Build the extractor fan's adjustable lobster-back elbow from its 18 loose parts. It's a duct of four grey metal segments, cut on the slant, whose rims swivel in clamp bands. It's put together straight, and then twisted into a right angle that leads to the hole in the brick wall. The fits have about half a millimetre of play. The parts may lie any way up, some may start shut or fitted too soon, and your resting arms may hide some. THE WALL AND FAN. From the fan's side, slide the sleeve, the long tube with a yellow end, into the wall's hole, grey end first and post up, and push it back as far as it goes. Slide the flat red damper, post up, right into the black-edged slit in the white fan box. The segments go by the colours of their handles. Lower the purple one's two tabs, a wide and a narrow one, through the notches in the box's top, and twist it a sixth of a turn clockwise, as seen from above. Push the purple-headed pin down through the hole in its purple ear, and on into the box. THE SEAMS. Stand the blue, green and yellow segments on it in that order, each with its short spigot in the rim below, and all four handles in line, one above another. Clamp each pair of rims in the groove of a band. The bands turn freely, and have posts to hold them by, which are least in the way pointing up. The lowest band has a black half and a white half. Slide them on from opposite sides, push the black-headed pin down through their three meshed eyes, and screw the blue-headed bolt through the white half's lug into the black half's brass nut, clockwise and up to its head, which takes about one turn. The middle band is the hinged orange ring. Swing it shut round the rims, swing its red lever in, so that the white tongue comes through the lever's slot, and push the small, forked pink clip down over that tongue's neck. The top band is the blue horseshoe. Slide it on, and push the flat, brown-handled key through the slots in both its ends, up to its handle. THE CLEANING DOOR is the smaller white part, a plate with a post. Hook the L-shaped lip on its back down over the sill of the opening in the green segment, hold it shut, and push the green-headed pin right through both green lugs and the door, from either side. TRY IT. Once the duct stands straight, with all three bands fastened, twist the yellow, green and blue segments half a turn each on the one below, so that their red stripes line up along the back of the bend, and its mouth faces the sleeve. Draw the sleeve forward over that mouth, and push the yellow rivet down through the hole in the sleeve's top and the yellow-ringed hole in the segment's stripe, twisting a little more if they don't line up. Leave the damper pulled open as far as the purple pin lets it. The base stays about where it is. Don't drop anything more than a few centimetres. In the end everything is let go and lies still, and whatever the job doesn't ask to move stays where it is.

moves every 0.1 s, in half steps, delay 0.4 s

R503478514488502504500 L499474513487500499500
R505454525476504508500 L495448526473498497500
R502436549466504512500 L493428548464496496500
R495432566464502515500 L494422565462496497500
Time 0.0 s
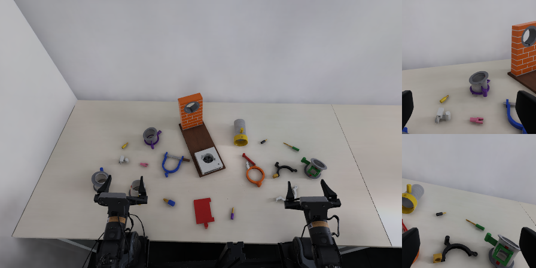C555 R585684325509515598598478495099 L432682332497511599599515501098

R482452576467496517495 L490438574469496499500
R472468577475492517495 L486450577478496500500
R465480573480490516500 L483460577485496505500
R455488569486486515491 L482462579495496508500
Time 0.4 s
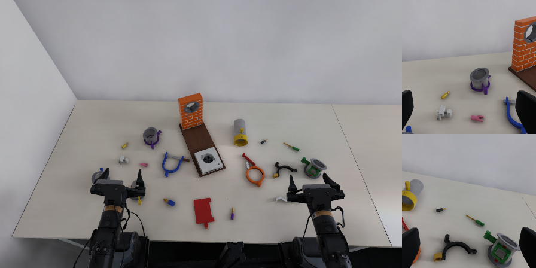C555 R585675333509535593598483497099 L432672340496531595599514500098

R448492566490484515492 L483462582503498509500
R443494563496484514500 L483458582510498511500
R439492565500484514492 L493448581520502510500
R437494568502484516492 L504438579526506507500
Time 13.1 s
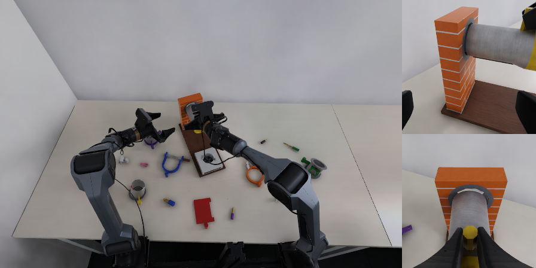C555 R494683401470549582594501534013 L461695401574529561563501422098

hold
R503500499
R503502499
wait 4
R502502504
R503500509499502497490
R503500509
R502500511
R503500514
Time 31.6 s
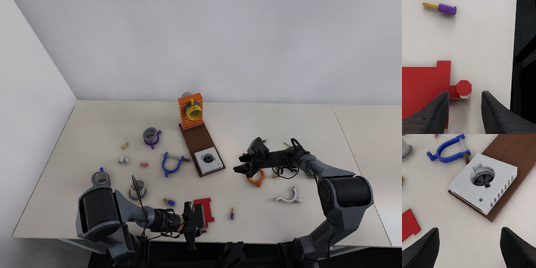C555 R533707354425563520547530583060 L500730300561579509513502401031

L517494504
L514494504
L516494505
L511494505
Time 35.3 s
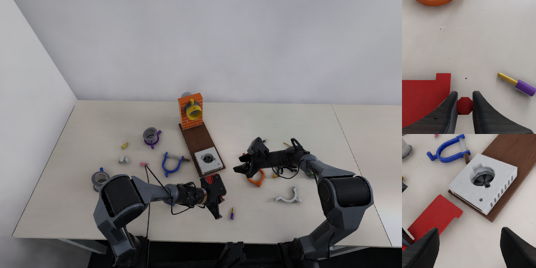C555 R533707354425563520547530583060 L519725326558579521534501406013

L512500522
L513500520500498496490
L511500517
L510500511
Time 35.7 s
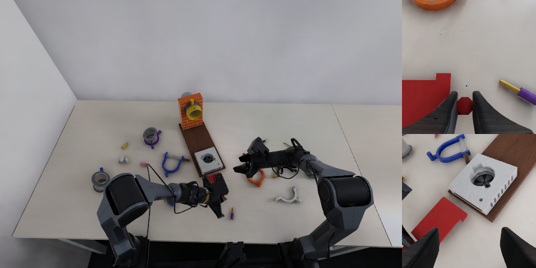C555 R533707354425563520547530583060 L520726328558578522534501406013

L508498510
L507496507
L506496506
L506496506
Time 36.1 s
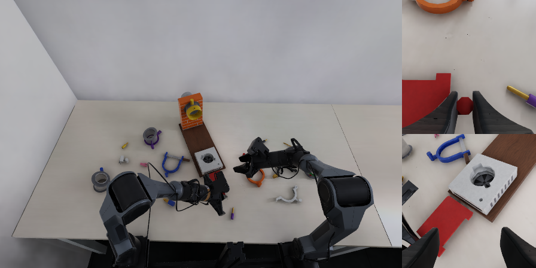C555 R533707354425563520547530583060 L521726330558578522534501406013

L507498504
L505498503
hold
hold
hold
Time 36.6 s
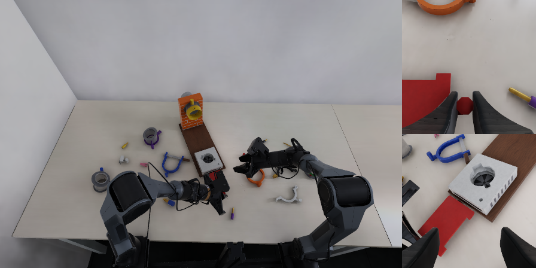C555 R533707354425563520547530583060 L522726331559578522535501406013

hold
L498502506
L497502512
L497502512
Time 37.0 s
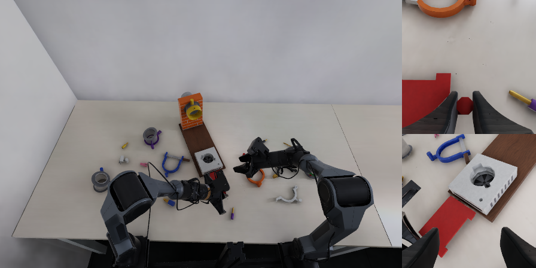C555 R533707354425563520547530583060 L522726331559577522534500406013

L498502506
hold
hold
hold
hold
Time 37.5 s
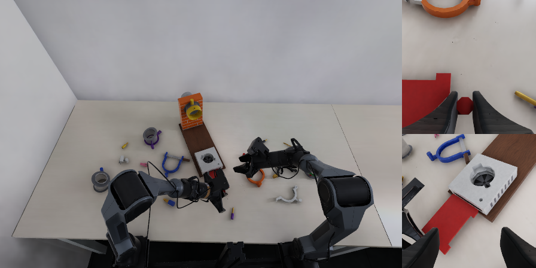C555 R533707354425563520547530583060 L521726332559577522534501406013

L499500502
L497502505
L497502508
L496500509
L496500509
L495500511
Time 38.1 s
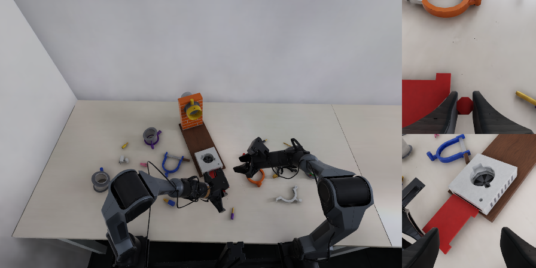C555 R533707354425563520547530583060 L521726333560577522535500406013

L495500511
L493500510
L493502510
L493502510
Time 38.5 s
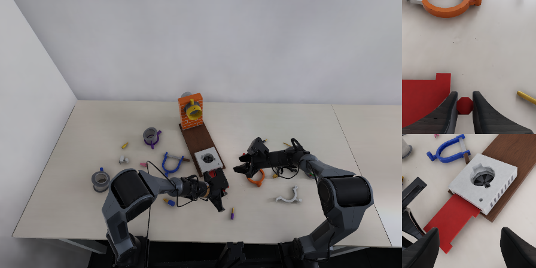C555 R533707354425563520547530583060 L521726333560577521534499406013

L493502510
L493502510
L500500500500500500490
hold
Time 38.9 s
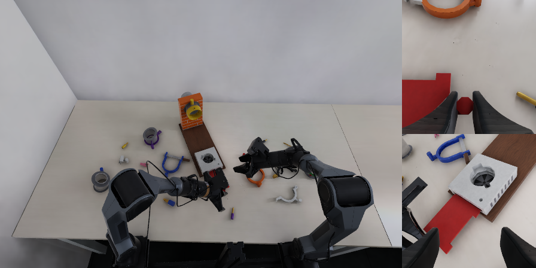C555 R533707354425563520547530583060 L522726333561577521534499406013

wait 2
L500500496
L502500489502500501490
L502500489
L499502490
L498502489
L498502489
L498502489
L499502487
L499502490
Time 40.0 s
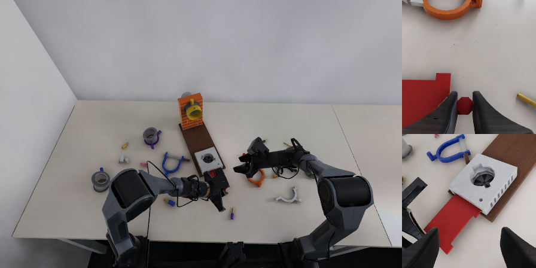C555 R533707354425563520547530583060 L522726333561576522534500406013

L498502492
L501500491
L501500491
L502500494
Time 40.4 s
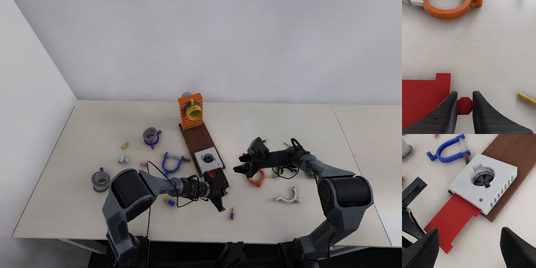C555 R533707354425563520547530583060 L521726333560577522534501406013

hold
hold
hold
L502498504
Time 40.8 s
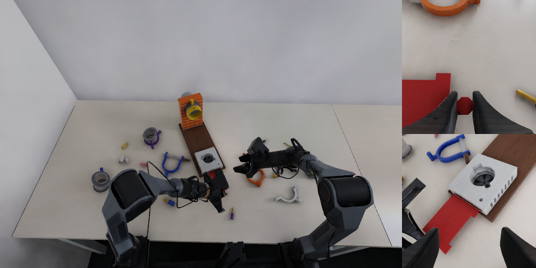C555 R533707354425563520547530583060 L521727332560577522534500406013

L502496508
L501496510
L500496512
L501496513
L502496516
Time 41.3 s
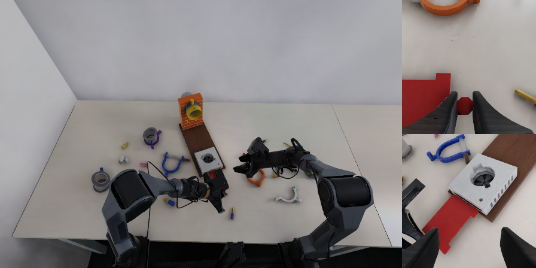C555 R533707354425563520547530583060 L521727332560577522535500406013

L503496514
L504496512
L506496509
L506496509
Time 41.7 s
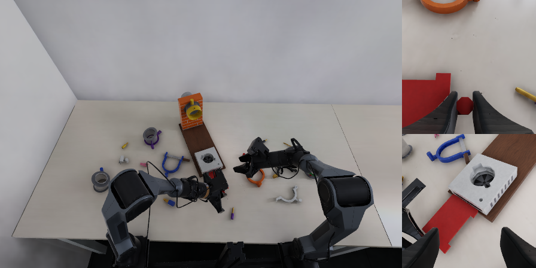C555 R533707354425563520547530583060 L521727332559578521534500406013

L506496509
L506496509
L505496508
L503498507
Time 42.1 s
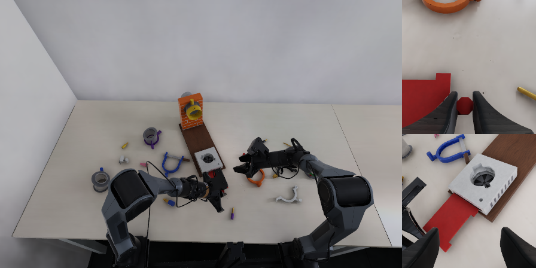C555 R533707354425563520547530583060 L521727333559578521534500406013

L498500506
L498500506
L497500505
L497502505
L498502503
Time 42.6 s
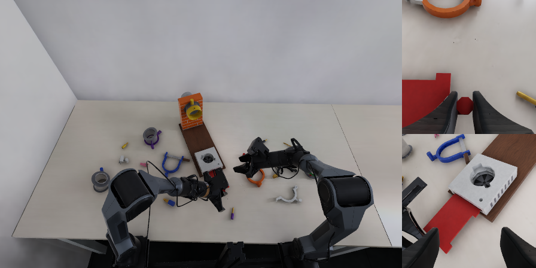C555 R533707354425563520547530583060 L521726333561577521534499406013

L498502503
L498500503
L500500500
hold
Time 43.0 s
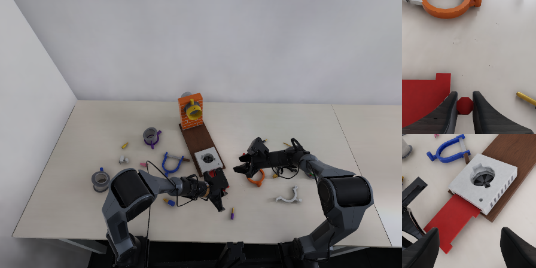C555 R533707354425563520547530583060 L522726333561577521534499406013

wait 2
L502500494
L500500488
L501500487
L501500487
L501500487
L501500487
L503498485
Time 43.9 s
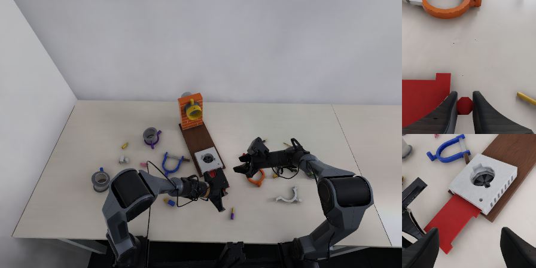C555 R533707354425563520547530583060 L522726333560577522534500406013

L504498483
L503498485
L501498487
L501500491
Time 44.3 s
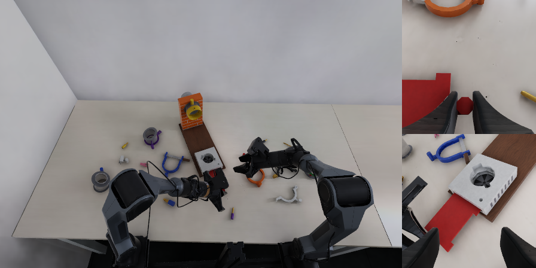C555 R533707354425563520547530583060 L521726334559577523534502406013

L502500494
L500502496
L502500497
hold
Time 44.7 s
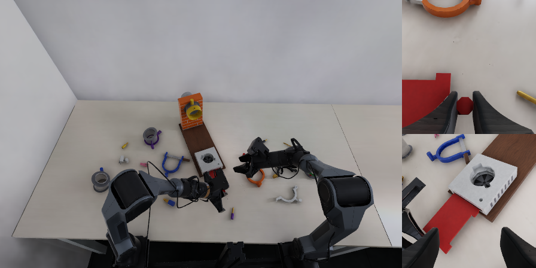C555 R533707354425563520547530583060 L521726332560577522534501406013

hold
hold
hold
L500500504
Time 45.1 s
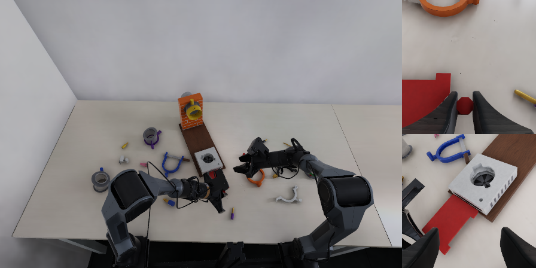C555 R533707354425563520547530583060 L521726332560577522534500406013

L498500511
L498500511
L497500512
L497500515
L497500515
L500500512
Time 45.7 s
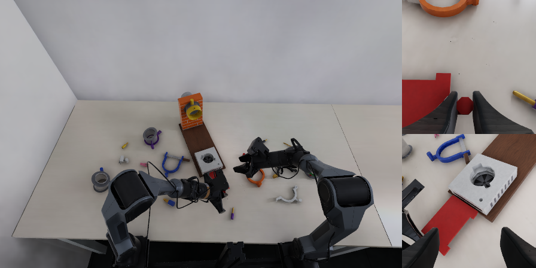C555 R533707354425563520547530583060 L522726332560577521534499406013

L501500510
L501500510
L501500510
L502500508
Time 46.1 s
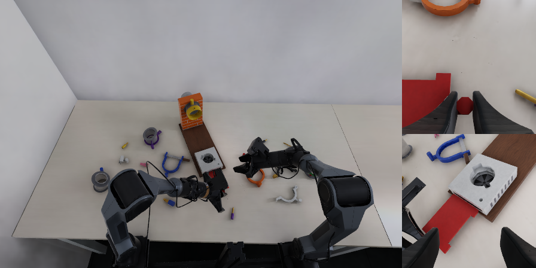C555 R533707354425563520547530583060 L521726332560577521534499406013

L500502507
L498500506
L498500506
L498500503
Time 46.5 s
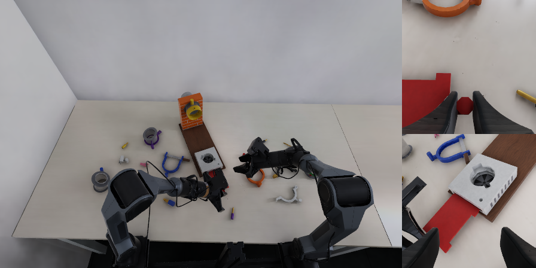C555 R533707354425563520547530583060 L521726333560577521534499406013

L498500503
L498500503
L498500503
L498500503
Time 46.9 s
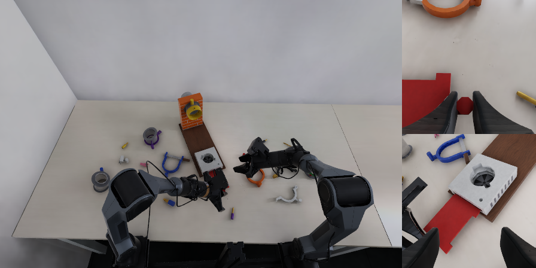C555 R533707354425563520547530583060 L521726333561577521534499406013

L498500503
L500500500
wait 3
L502500494
L503500488
L501500487
L500500488
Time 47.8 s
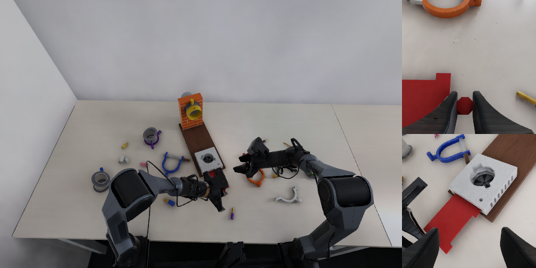C555 R533707354425563520547530583060 L521726333561577521534499406013

L500500488
L503500488
L503498488
L504498486
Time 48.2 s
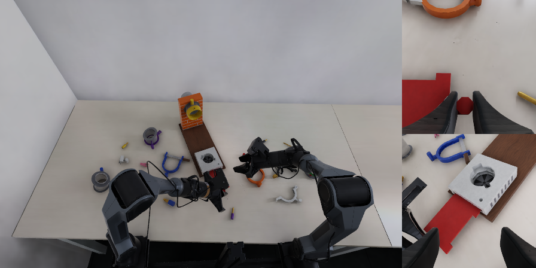C555 R533707354425563520547530583060 L521726333559577523534502406013

L503498488
L503500488
L501500491
L500500493
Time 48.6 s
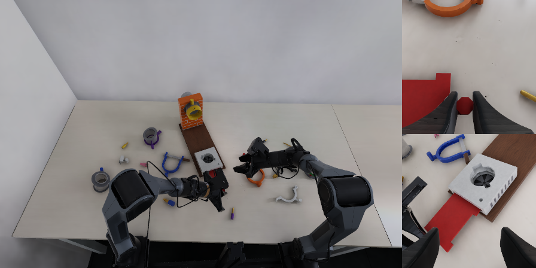C555 R533707354425563520547530583060 L521726333559577523534502406013

hold
hold
hold
hold
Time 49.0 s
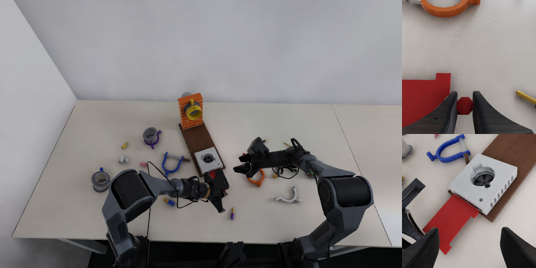C555 R533707354425563520547530583060 L521726332560577522534501406013

hold
hold
hold
L498502503
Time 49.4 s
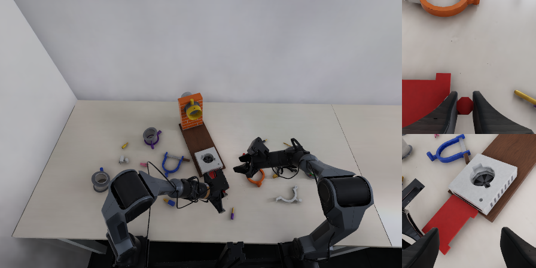C555 R533707354425563520547530583060 L521726332560577522534500406013

L498502506
L498502506
L497502505
L497502505
L497502505
L498502506
L498502506
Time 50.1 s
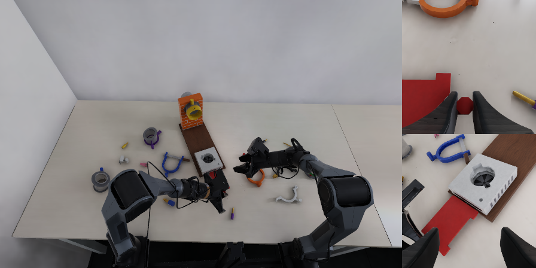C555 R533707354425563520547530583060 L522726332560577521534500406013

L500502504
hold
hold
hold
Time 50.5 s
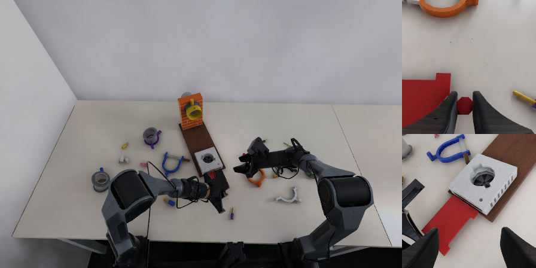C555 R533707354425563520547530583060 L521726332560577522534500406013

L499504502
L501506503501500503490
L500504504
L500502504
L500498504
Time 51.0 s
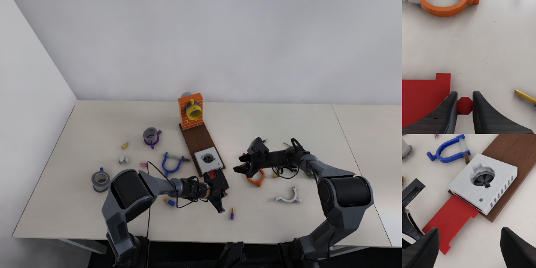C555 R533707354425563520547530583060 L521727332560577521534500406013

L500496504
L500494504
L498494506
L498492506
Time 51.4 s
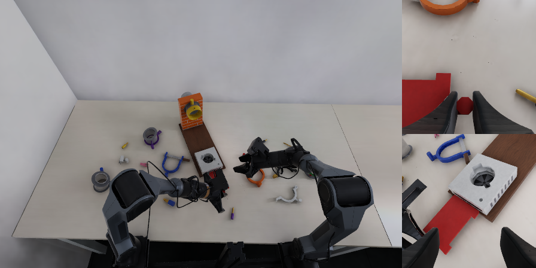C555 R533707354425563520547530583060 L521727332560577521533500406013

L498490506
L498488506
L497488508
L499492509
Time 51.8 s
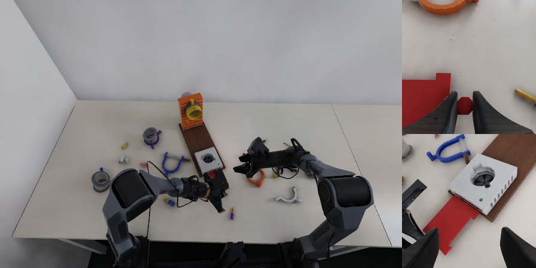C555 R533707354425563520547530583060 L521727332560578520533499406013

L499496509
L500500507
L500502507
L498504506
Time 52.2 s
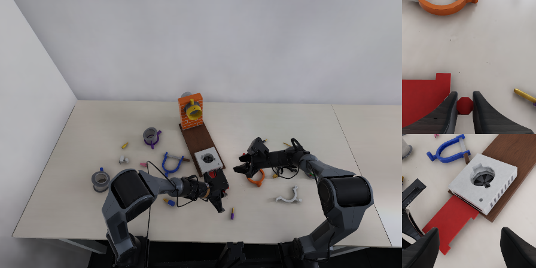C555 R533707354425563520547530583060 L521726332560578520533499406013

L500508504
L498502503
L497496505
L497496505
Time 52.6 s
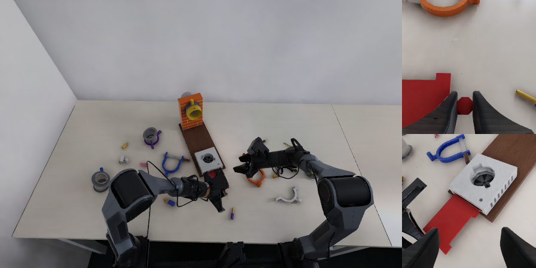C555 R533707354425563520547530583060 L521727333560577521533500406013

L497496505
L500494504
L498494506
L498494506
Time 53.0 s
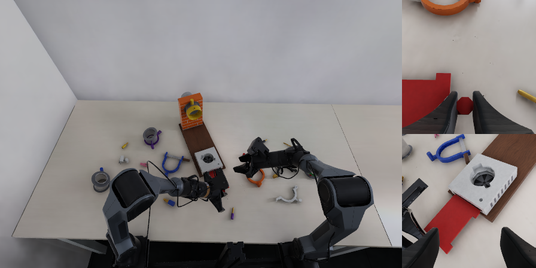C555 R533707354425563520547530583060 L521727333559578521533500406013

L500494504
L500494504
L500494504
L500496504
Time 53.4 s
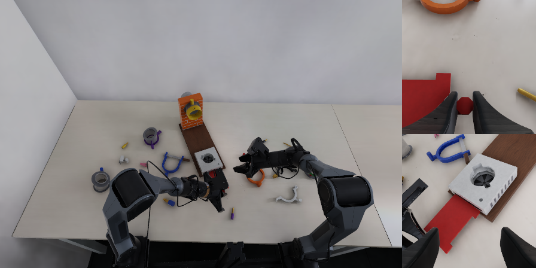C555 R533707354425563520547530583060 L521727333559578521533500406013

L498498503
hold
hold
hold
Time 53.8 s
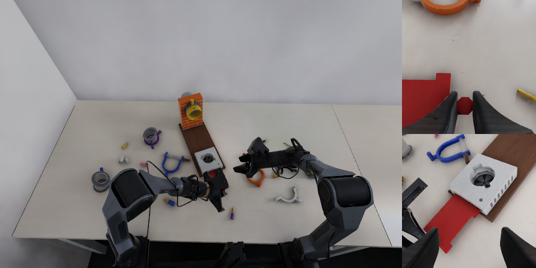C555 R533707354425563520547530583060 L521727333560577521534499406013

hold
L502500497
L504500491
L506500487501502498490
L505500489
L502502489
L502502489
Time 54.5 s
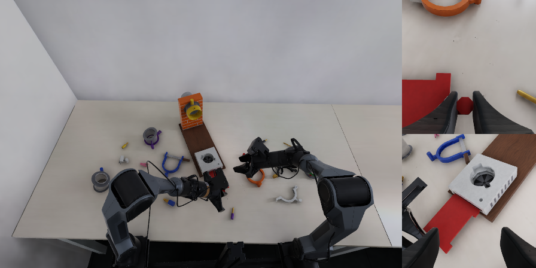C555 R533707354425563520547530583060 L521726333559578522534501406013

L502502489
L502502489
L502502489
L502502489
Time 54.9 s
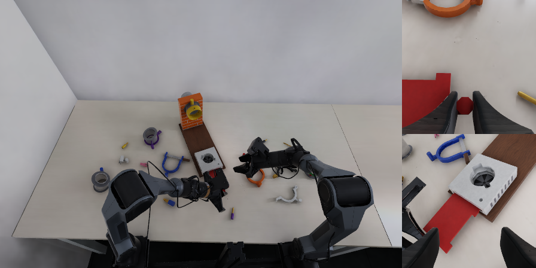C555 R533707354425563520547530583060 L521726333559577523535501406013

L501502491
L503502492
L503502492
L503502495
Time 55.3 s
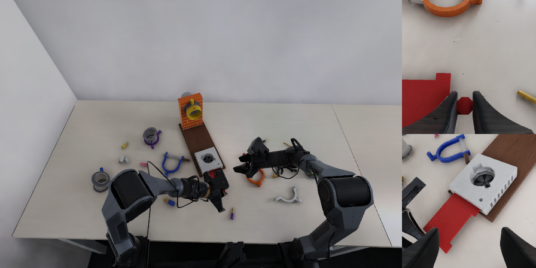C555 R533707354425563520547530583060 L521726333559577523534502406013

L502502497
hold
hold
hold
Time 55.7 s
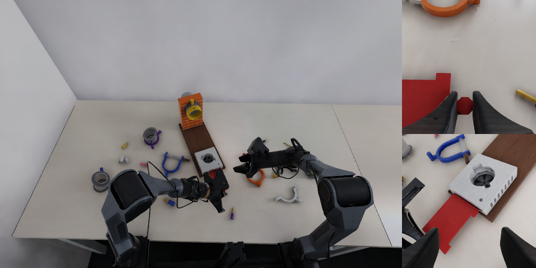C555 R533707354425563520547530583060 L521726332560577522533501406013

hold
L497504501
L495506504499498502490
L495506504
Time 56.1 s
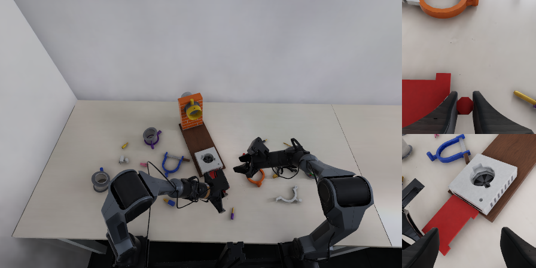C555 R533707354425563520547530583060 L522726332560577522533501406013

L497504505
L497504505
L497504505
L497502505
L497502505
L498502503
hold
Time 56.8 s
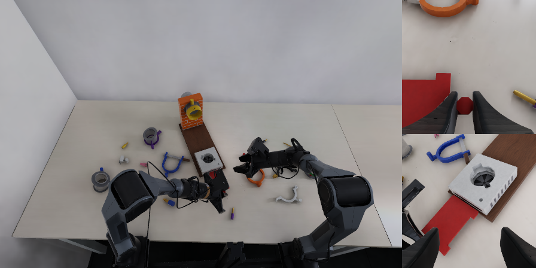C555 R533707354425563520547530583060 L522726332560577522534500406013

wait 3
L498502503
L498504506
L497504508
L498502506
L501496506
L503492502
